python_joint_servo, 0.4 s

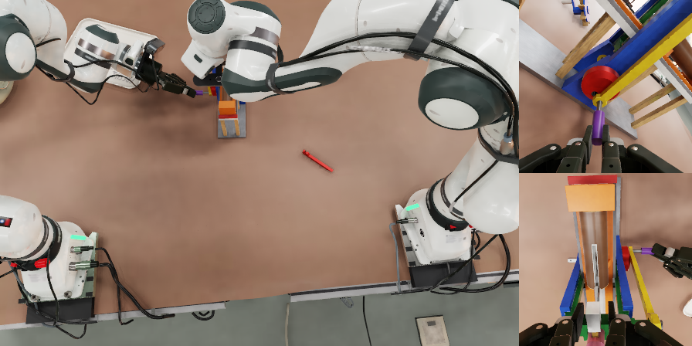R joints 62 22 -5 -104 -25 133 -102, 424 19 219, 37 -3 -93, 7 100 -1, 30. L joints -13 45 -5 -108 -71 108 103, 443 140 47, -40 -85 -35, -71 5 70, 14. Camera -210 -24 1088, 33 -2 -94, -9 -100 -1
right.servo_j([1.076, 0.376, -0.083, -1.807, -0.443, 2.327, -1.787])
right.gripper.move(0.030)
left.servo_j([-0.226, 0.790, -0.084, -1.885, -1.233, 1.876, 1.797])
left.gripper.move(0.014)

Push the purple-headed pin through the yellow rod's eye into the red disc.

right.servo_j([1.075, 0.372, -0.082, -1.806, -0.441, 2.323, -1.790])
right.gripper.move(0.000)
left.servo_j([-0.226, 0.796, -0.081, -1.871, -1.228, 1.872, 1.787])
left.gripper.move(0.000)
